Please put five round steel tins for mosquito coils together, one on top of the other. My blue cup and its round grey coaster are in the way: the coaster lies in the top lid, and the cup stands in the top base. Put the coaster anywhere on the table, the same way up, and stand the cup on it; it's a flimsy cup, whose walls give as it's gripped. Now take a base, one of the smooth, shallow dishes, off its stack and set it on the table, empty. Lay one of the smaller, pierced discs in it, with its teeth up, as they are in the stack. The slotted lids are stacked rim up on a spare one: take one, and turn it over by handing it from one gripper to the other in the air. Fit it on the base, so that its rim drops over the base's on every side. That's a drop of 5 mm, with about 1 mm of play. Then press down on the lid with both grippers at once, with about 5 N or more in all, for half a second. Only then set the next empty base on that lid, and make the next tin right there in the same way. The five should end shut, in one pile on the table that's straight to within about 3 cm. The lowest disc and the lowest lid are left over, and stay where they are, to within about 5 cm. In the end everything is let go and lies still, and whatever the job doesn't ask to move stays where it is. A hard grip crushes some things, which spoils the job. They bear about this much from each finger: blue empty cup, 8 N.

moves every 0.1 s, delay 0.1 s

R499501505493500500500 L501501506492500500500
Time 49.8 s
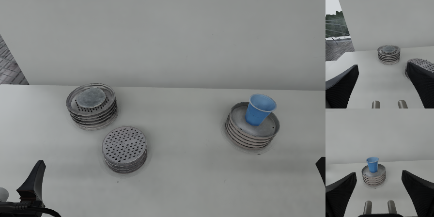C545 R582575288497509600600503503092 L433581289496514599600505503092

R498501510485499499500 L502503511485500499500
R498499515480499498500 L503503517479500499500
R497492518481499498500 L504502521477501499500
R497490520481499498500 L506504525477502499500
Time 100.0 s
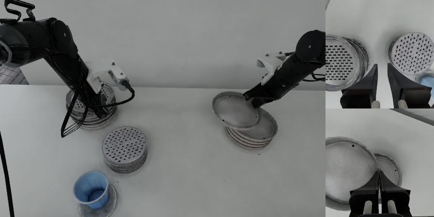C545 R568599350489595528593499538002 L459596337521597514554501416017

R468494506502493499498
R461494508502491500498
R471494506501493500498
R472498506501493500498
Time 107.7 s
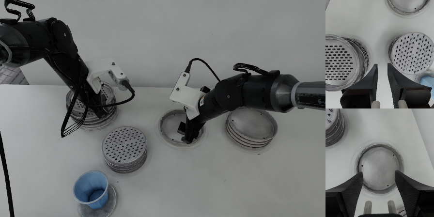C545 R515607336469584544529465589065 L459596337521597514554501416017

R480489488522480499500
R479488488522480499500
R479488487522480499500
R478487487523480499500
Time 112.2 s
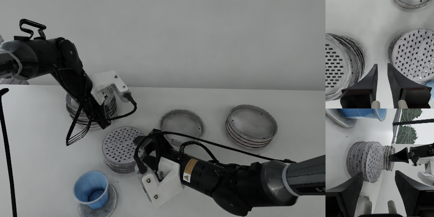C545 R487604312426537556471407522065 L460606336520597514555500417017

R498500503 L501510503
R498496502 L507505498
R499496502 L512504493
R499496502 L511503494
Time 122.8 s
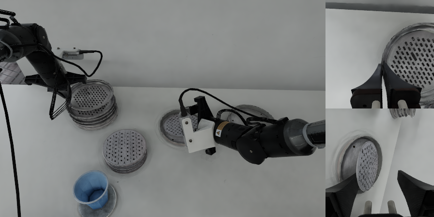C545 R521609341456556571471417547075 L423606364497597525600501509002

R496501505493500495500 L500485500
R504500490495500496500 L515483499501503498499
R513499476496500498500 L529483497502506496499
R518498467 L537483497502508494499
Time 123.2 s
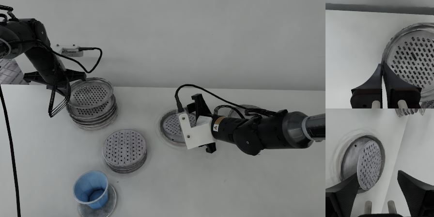C545 R522609340459561568468421552075 L425603363498597525600500508002

R515490471503499502500 L544488496502511493499
R511482479508499505500 L547495495501512493499
R508475484512499507500 L548499495501513493499
R504480491510499506500 L536501496501510494499
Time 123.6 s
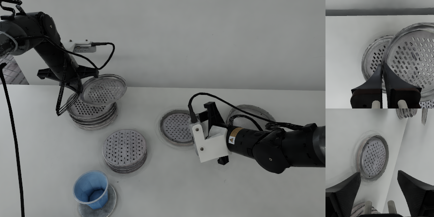C545 R527605331457557570471418549075 L439600362508596526600492497002

R504480491510499506500 L536500497502510494499
R504478491511499506500 L539499498503510493499
R506474489512500507500 L544499498503511492499
R504480492510500505500 L536499499503509494499
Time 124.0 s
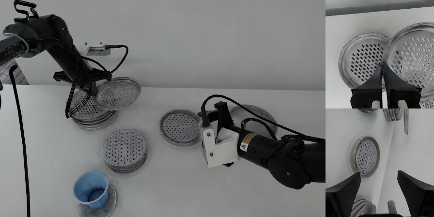C545 R529598328453545576477411539075 L450601361517595525598486486002

R503479492510499505500 L538498499503509494499
R504477491511499505500 L540499499503509493499
R504473489513499507500 L546499498503511492499
R503480492510500505500 L537499498503509493499
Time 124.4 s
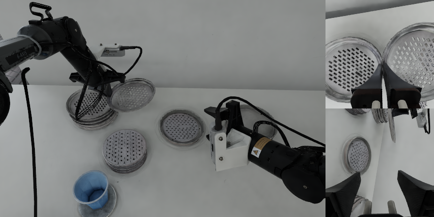C545 R531591325450534580483406530075 L462601360525594524595481476002

R500488496499504515500 L538500498503509493499
R499496499488507525500 L541501498503509492499
R498499500481509534500 L547502498503510491499
R498499500485507526500 L538503499502507492499
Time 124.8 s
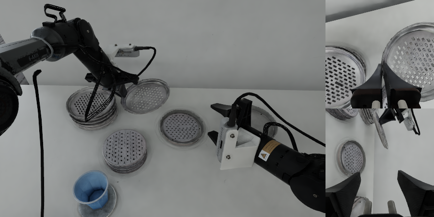C545 R531588324450529582506407537075 L474600358533591523591476466002

R497500499484507527500 L539503498502507492499
R498500499482508530500 L541501499502508491499
R497500500479510535500 L547500499503509490499
R497500500484507527500 L538499500503507492499
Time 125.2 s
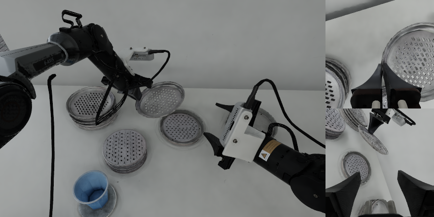C545 R531588324450529582539423551075 L485602357541589520586470458002

R497500500484507527500 L540498500503507492499
R497500500482508530500 L543497500504508491499
R497500500481509533500 L546496500504508490499
R497499500485507527500 L540496499504507491499
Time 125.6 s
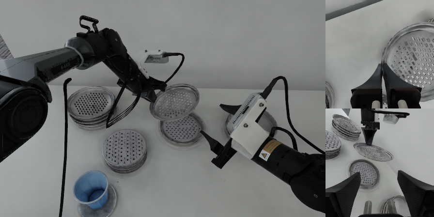C545 R531588324450530581565451558075 L496603356548586518580466450002

R497499500480509535500 L526495500502504493499
R497500500473512545500 L514494502502501495499
R497499500467515555500 L508494503502500495499
R498499500465516558500 L507494503501499496499
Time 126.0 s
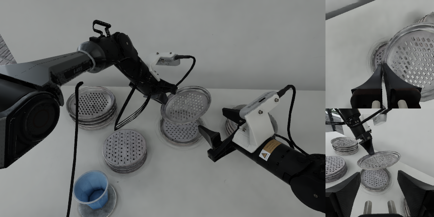C545 R531588324449530581585501553075 L502603355551584517576465446002

R498499501465517558500 L506494502501499496499
R499499501465517558500 L506494502501499496499
R499499501464517558500 L505495502501499496499
R498499501465517559500 L503497501
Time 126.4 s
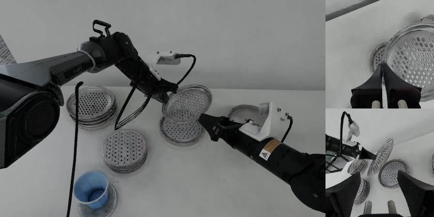C545 R531588324449529581569570518075 L503602356553583518576463446002

R494502509476511540500 L502498500
R491504514488506521500 L500500500
R489505518497502506500
R490502514
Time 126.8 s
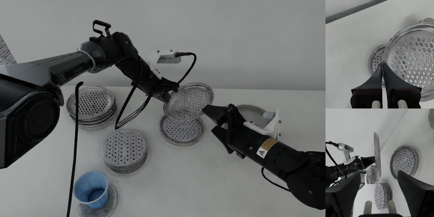C545 R530589327449530581542590493075 L504602356554582518575462446002

R491501513
R491501511
R491501511
R492501511
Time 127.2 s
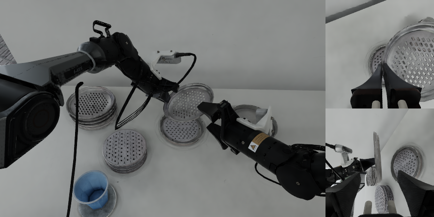C545 R528590330449530581542590493075 L504602356554582518575462446002

R491501510503499500500
R491500510503499500500
R492499510503499500500
R494498507
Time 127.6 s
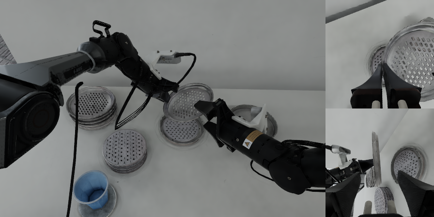C545 R526592332449530581542590493075 L503602356554582518575462446002

R495497505
R496497504
R496497503
R496497503
R497497503
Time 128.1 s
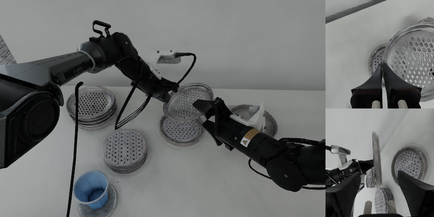C545 R526592333449530581542590493075 L503602356554582518575462446002

R497497502
R498498501
R498499500
hold
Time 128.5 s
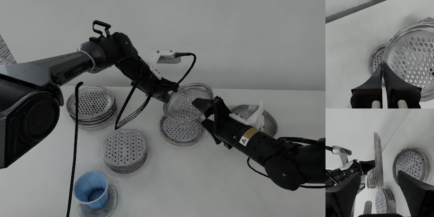C545 R525591334449528581542591495075 L503602356554582518575462446002

hold
hold
R502499500500500500460
R505499501500500500460
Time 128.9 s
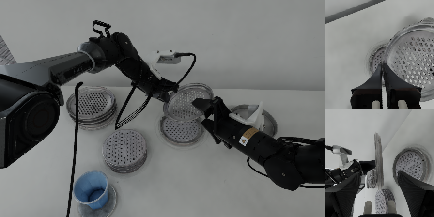C545 R525591334449528581542590495062 L503602356554582518575462446002

R507498501500500500460
R506498500500500500460
R504499499500500501470
R503499499499500501488
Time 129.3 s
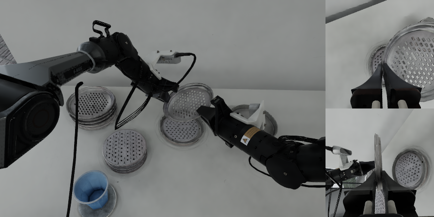C545 R526591334449528581543590496012 L503602356554582518575462446002

R503499499499501501489
R503499499499501501489
R503499499499501501489
R503499499
R502499499
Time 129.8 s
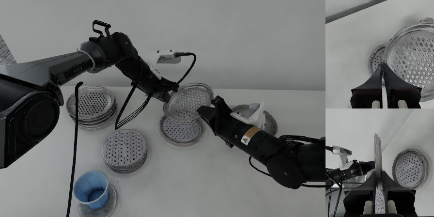C545 R526591334449528581543590496012 L504602356554582518575462446002

R502500499
hold
hold
hold
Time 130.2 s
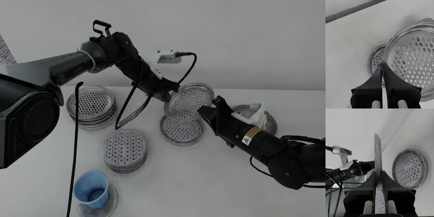C545 R527591334449528581543590496012 L504602356554582518575462446002

hold
L498500501500500501515
L499500501500500501515
L499500500500500500511
hold
L502500499
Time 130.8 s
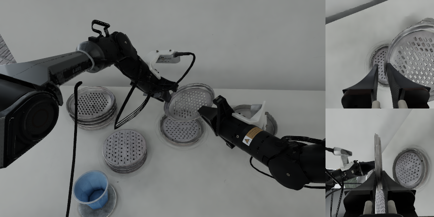C545 R527590333449528581542591495012 L503602356554582518576463446016

L502500499
L502500499
L499494499
L496488499
L483490506
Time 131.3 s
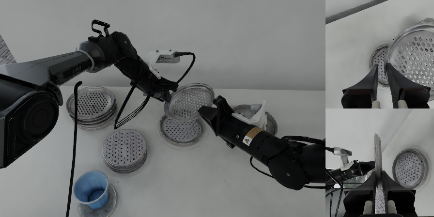C545 R527590333449528581542590495012 L503601356554582518575462446016

L471493513
L469496515
L479500509
L492503502
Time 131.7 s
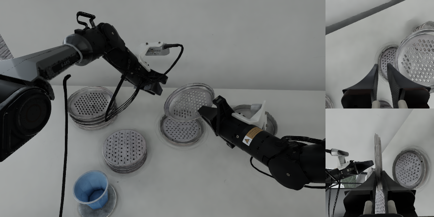C545 R527590334449528581543590495012 L494598361554582520576463447016

R500500500512494481490 L500503498
R500500500524489462490 L503502497
R500500501533485448490 L503502497
R500500501536483443490 L503502497
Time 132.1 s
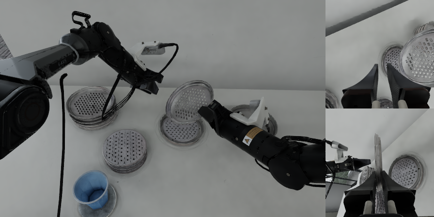C545 R527591334449529581567572517012 L493599361554582520576463447016

R499500500537483442490 L502502498
R499499500537483442490 L502501498
R498499500537482442490 L502500499
R498499499537482442490
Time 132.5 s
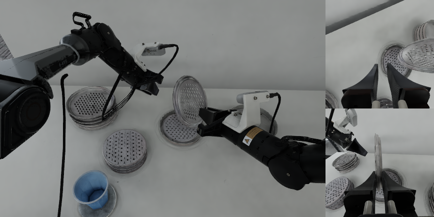C545 R528591334450529582586505550012 L493599361554582519576462446016

R498500499537482441490 L504503503504507501500
R498500499537482441490 L507507507508514501500
R498500499537483441490 L509510509512519500500
R498501499536483442490 L510512509513520500500
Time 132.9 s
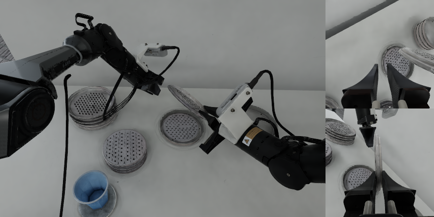C545 R528590334450528582552434554011 L495601363556581517569466435016

R498501499536483442490 L510511509514520500500
R498502499535483442490 L510509511515520499500
R493513501522487460490 L510507511515520499500
R488522502509492478490 L510506510515519498500
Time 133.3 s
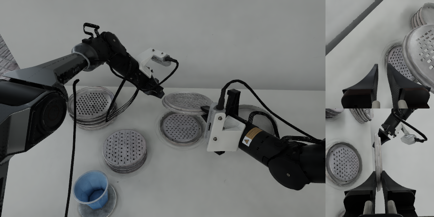C545 R527591334450528582490404527011 L499606366561578516551477417016

R489520503500497493490 L507503506510513499500
R491516502498499498490 L505501505509510498500
R494513502 L505499504508509498500
R496513502499501501490 L505498504508508498500
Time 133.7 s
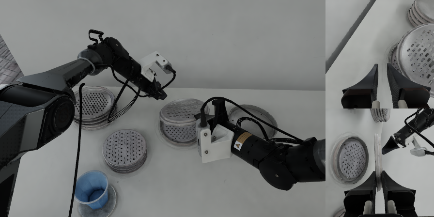C545 R525600334450534580480406528011 L501609368564575515537487408016

R497510502499501501490 L504498504506507498500
R498507502 L503498503505506499500
R497503502 L502496502504504499500
R497499502 L503496502505505498500
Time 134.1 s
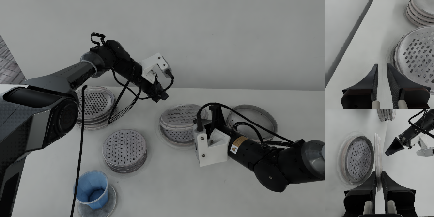C545 R525604334451536579479407530011 L502610369565574515530493405016

R497496501 L504497504507507498500
R498495501 L505498505508508498500
R498495501 L505499504508508498500
R498495501 L504497502505506498500
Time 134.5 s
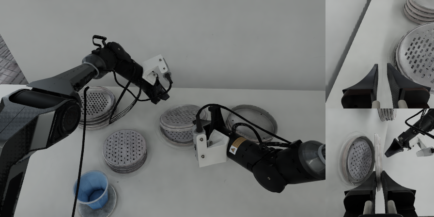C545 R525604335451535580480407529011 L504612371567572515522500402016

R498496501 L503494501503503498500
R499497501 L501492500
R500498501 L501492499
L501492499
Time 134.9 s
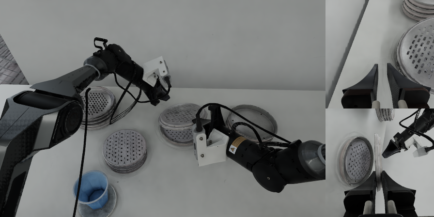C545 R524603335451534580481406529011 L504612371568572515520502402016

L501492499
L501493499
L500494499
L500495499
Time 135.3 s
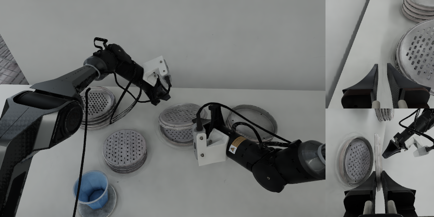C545 R524603335451534580482406529011 L505611371569571515520501402016

L499496500
hold
hold
hold
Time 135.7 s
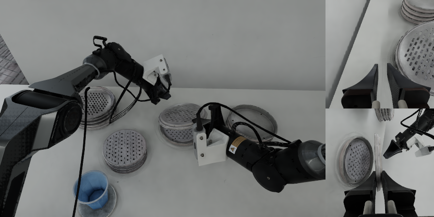C545 R524603335451534580482406529012 L505610371569571515520501402016

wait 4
R499504502 L501509498
R498507504 L502516497
R498509505 L503519496
R498509505 L503518498
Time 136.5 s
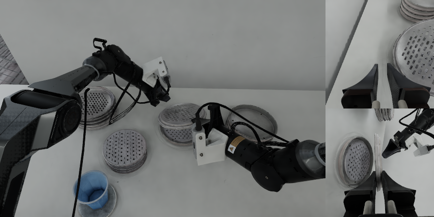C545 R524604336451534580482406529012 L504614369569571514520499402016

R499508504 L504515499
R500505503 L503510500
R501505502 L503510500
R501506501 L503511499
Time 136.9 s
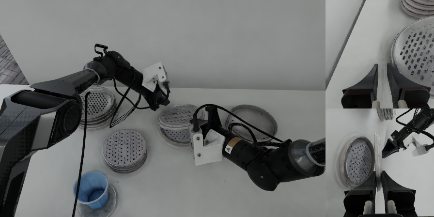C545 R523606337451534580482406529012 L504616370569571515521500402016

R501508501 L503514499
R502509501 L503516499
R502508500 L503516499
R502505500 L503514498
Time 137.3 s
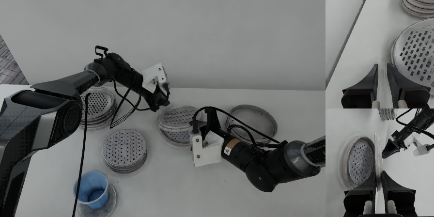C545 R523608337451534580482406529012 L504618370569570516521501402016

R502503500 L503512498
R502502500 L503509498
R502502500 L503509498
R502502500 L503509498
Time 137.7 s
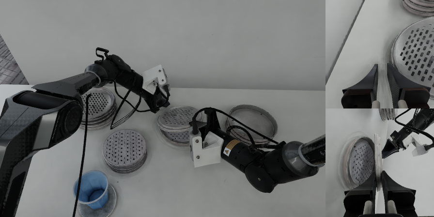C545 R523608337451534580482406529012 L504618370569570516521501402016

R501502500 L503509498
L502507498
L501505499
L500502499
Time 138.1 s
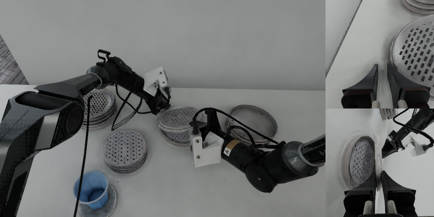C545 R523609337451534580482406529012 L505620369569571515520501402016

hold
hold
hold
hold
